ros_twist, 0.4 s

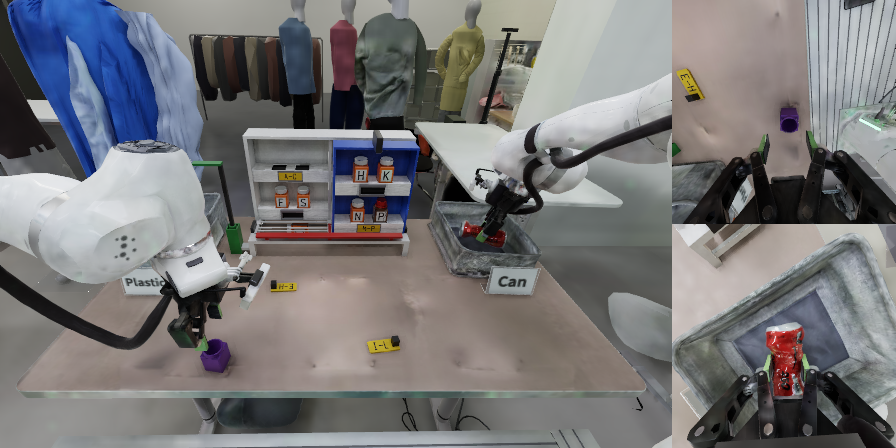R 644 -446 64, 13 23 -97, 87 -49 0, 48. L 282 233 98, 0 0 -100, -100 6 0, 63. Camera -58 15 561, 83 -3 -55, -2 -100 2

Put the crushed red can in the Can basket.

right_twist: {linear: {x: -0.001, y: 0.000, z: -0.036}, angular: {x: 0.01, y: 0.00, z: 0.00}}
right_gripper: {position: 0.008}
left_twist: {linear: {x: 0.000, y: 0.000, z: 0.000}, angular: {x: 0.00, y: 0.00, z: 0.00}}
left_gripper: {position: 0.063}
